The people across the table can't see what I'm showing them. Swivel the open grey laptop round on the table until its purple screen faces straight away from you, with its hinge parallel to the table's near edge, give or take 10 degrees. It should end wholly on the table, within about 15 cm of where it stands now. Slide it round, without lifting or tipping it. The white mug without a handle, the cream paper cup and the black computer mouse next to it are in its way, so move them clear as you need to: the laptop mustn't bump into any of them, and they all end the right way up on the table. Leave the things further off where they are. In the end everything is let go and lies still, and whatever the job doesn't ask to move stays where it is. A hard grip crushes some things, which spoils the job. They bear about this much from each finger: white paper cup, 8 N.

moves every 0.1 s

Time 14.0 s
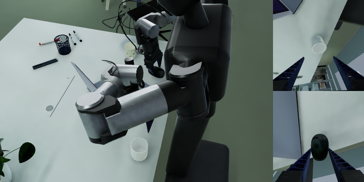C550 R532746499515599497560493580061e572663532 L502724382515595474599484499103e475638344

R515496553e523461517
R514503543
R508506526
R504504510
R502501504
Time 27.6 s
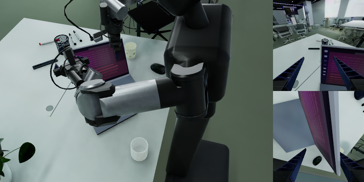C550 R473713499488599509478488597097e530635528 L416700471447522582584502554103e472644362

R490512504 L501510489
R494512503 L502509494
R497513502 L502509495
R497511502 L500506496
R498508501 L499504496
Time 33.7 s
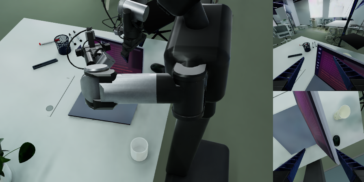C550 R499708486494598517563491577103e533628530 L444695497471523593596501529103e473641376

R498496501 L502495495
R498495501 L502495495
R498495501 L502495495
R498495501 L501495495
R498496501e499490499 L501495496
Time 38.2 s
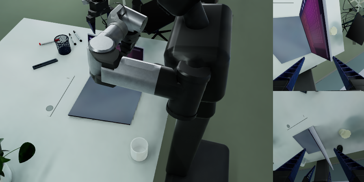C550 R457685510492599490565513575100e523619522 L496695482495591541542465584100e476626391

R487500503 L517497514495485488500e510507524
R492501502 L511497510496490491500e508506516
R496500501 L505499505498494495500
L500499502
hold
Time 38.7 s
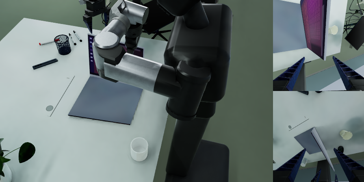C550 R454685511492599489565514574100e520620519 L501695485500593536527465590100e479628398

hold
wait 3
R500514500 L499514504
R499526500 L499529509
R500532500 L502537509
R500518499 L501521505
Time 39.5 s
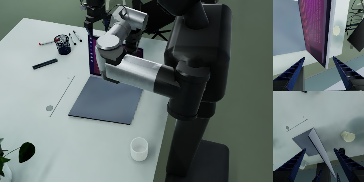C550 R454694511492599490565513575100e520624520 L500704489499593537527465590100e481633401

R501518499 L501522505
R499526499 L500530509
R500531499 L502535508
R499530501 L498532505
R498530505 L497531501
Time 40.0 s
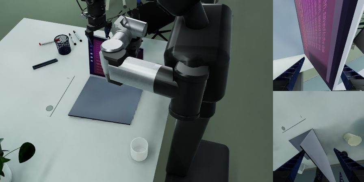C550 R453707511492599489565514575100e520630520 L500718492499593537527465590100e483639404

R504519509499501500500 L499517493499501500500
R509507510498502501500 L503503486499503500500
R512500509497502502500 L505498485499505501500
R514501505496502501500 L508501484498506501500
R515500505497503501500 L510502482497507501500
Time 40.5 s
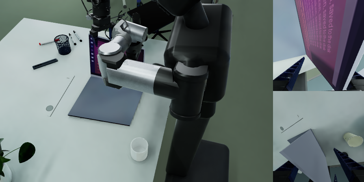C550 R458710514490598485566518573100e526631525 L501719488501593537534465587101e481640401

R515499506497503501500 L508502481497506501500
R517499508497503501500 L506502481497506501495
R518500509497503501500 L506503480496507501495
R519500509498503500500 L505503479496506501500e495492493
R519502508498504500500 L504504478496506501500e495492492
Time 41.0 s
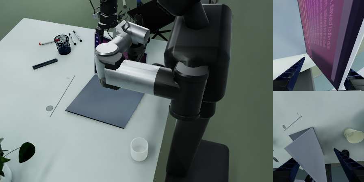C550 R465709515486597479568525569101e535630532 L505718481504594534544468584099e479638397

R519501507497504500500e521503511 L503504478496506502500
R520502508498503499500e521503510 L503503478496506502500
R521501507498503499495 L502502478496507501500
R521500506498504500495 L501502477496507501500
R530501508496506500500e533493513 L501501478497506501500
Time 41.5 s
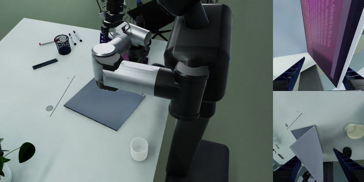C550 R472707515483595473571531564098e544630536 L508717473506595531555471578098e477635393

R527503508497504499500 L501501479497506501500
R521504503497503499500 L499500480497505501500
R522503504498502499500 L499499479497506501500
R522502503498502499500 L498500479497506502500
R522501502498503499500 L497501480497505502500
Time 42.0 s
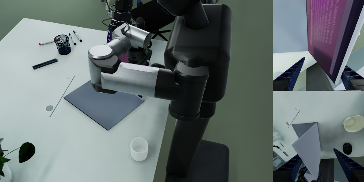C550 R481706514480593468573536558098e555626539 L509715465508595529564473572098e475633388

R522501502498503499500 L497503480497506501500
R521502501497503499500 L496503480497506501500
R520502501497502499500 L496502480497505501500
R521503500498502498500 L496500480497505501500
R520502500498502498500 L495499480497505501500
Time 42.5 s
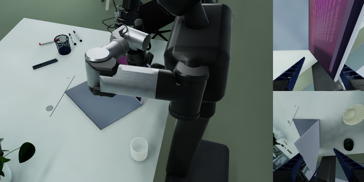C550 R489705512478590462574540553098e563622540 L508714458510596526572475565099e473632384

R520502500498502499500 L494499481497505501500e497503487
R519501500498502499500 L494500483498504501500e497504488
R518501500498502498500 L495502485498504501500
R515502500 L494503487498503501500
R513502500499501498500 L495504488498502501500
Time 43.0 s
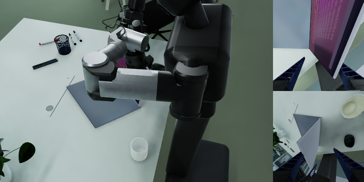C550 R494704510476588459576543549098e568619540 L508713453511596525577476559099e473632380

R499508500 L499515500
R489513500 L503522510
R488511499 L504518510
R490507497 L504515507
R493508497 L504516505
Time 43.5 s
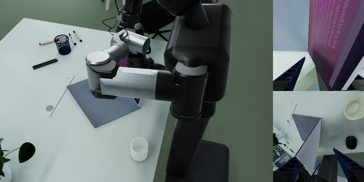C550 R491709509478589459576542549097e564623540 L509721457510597523578478559097e474636385

R495509496 L504516503
R495506497 L503512503
R496503498 L500512500
R497501499 L501519500e503515504
R497501499 L499516497
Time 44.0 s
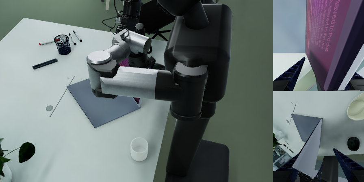C550 R489711508478589459576542549097e562625540 L510720459511596525578476558097e474637386

R497500498 L498524496497499500500e503517503
R498499498 L500525496497499500500e503518504
R498499499 L500523492496499500500e503513503
R498500499 L500524491495499500500e503513503
L501521491496500500500
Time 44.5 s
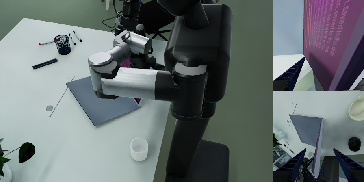C550 R488711507478588459576542549097e562626540 L512722462512596526577474558097e475640388

R499498499 L493515488496499502500e501506499
R499496500 L495519486495500502500e501509500
R500497500 L495524484494500502500e502512501
R500500500 L500500500500500500500
R500500500 L500500500500500500500
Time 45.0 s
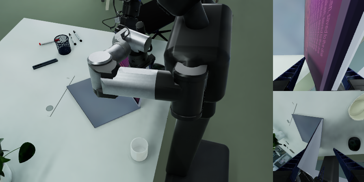C550 R488711507478589459577542549097e561626540 L510719463511595528577474558097e475638387

L502497501
L502496502
hold
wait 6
R500500501501500498500 L497500494498501500500
R501499502502499495500 L494500489496501500500
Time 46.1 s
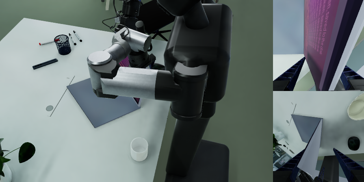C550 R488711508480589460577540549097e561626540 L511719462512596526578474558097e475638387

R502498504503499494500 L488499486496500501500
R504498506503500494500 L486497484496501501500
R509499503501500497500 L488497485497503501500
R513500501499501500500 L491498488499503501500
R515501497498502500500 L493499486499504501500
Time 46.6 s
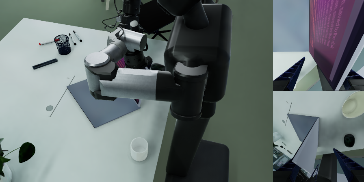C550 R492710509484591461580535549097e562624540 L506717456512597523580477555098e473635383

R514500494497502500500 L493501483498505501500
R513499492496502501500 L493503482498505500500
R514501493497502501500 L492503482498505500500
R515501494498502500500 L491502483498504501500
R517503494497501499500 L491502483498504502500
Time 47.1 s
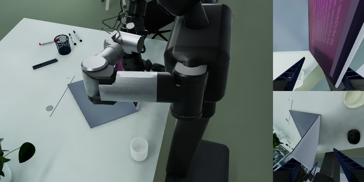C550 R497708504478587455580542543097e568620540 L505716450515597521586477546099e472635377

R517503493497501499500 L490502482498505502500
R518503494498501498500 L490502482497505501500e499504488
R518503494498501498500 L489502483497504501500e499504488
R518504493497501498500 L488502484498503501500
R519504493497501498500 L487502484498503501500
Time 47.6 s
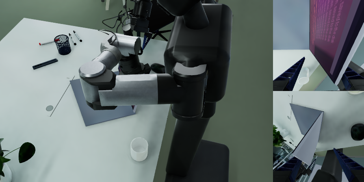C550 R501707500476584451580546538098e572617540 L503716444516597518590478539099e471635373

R519504493497501498500 L488503485498504501500
R519504492497501498500 L488503485498504502500
R519504491497501498500 L487502485498504502500
R519503491497501498500 L486502485498504501500
R519503490497501498500 L486501485498504501500
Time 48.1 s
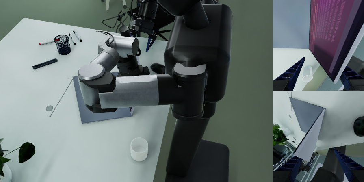C550 R506707496472580448581549532098e576612538 L501715439518597516593477530098e471634369

R518502487496500498500 L479500480498506501500e500500484
R518502487496500498500 L481502482498503501500
R515501487496501499500 L474501476497506502500e500502481
R517503488497500499500 L477502479497503502500e500503485
R518504489497501498500 L483503486498504502500
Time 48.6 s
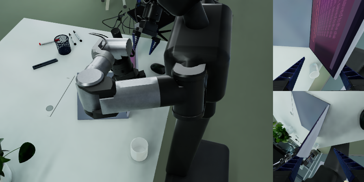C550 R510706490468576444581553526099e579609537 L497714433520597514595477519099e471634363

R518504487496501497500 L481503486498504502500
R518503485495500498500 L480503486498504501500
R518502484495500498500 L479503486498504501500
R520503483495500498500 L476502485498505502500e501501490
R520502480494500498500 L474503484498503502500
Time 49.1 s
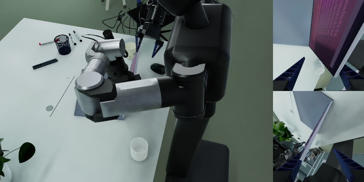C550 R513705484466572440581555520098e580607536 L491714428523597510597476508099e471634360

R520504480494500499500 L479503488499503502500
R520504479494500497500 L480503489499504502500
R515503484496500498500 L481503492499503502500
R518505480495499498500 L482505492499501502507
R516496494496498497506 L490496499499499502514
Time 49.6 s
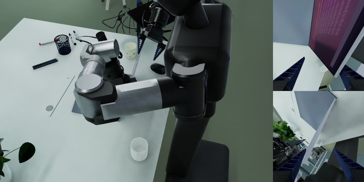C550 R515704480463569438581557515099e581606535 L487714425524597508597476501101e471633358

R516488505496497497506 L495487505500498502505
R513471515498498498500 L494467503
R509460521 L492454498
R503469522 L487465493
R500480522 L486480490
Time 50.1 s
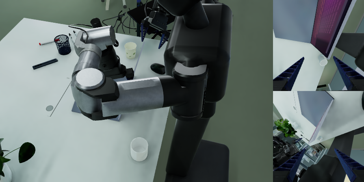C550 R520690488466568435582556515104e586596530 L483699424522597509597477502104e472626357

R499482522 L486485488
R498481522e511501498 L485483489
R498489513e509504500 L491490494
R499495504 L497497498
R501496499
